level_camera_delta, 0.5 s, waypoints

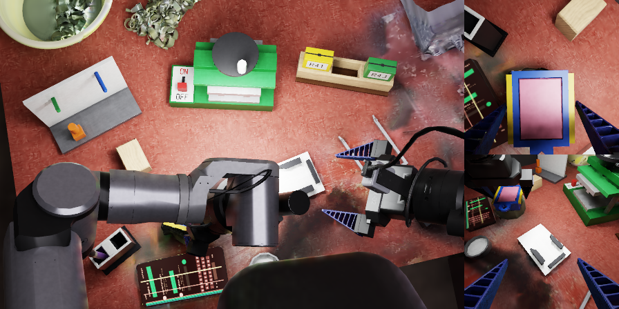R 181 1016 187, -82 54 22, 26 1 96, 102. L -70 1067 148, -41 91 11, 26 1 96, 103. Camera 1120, 0 97 23, 100 0 0

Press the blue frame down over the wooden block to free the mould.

R500500500500500500501 L499502500500500500443
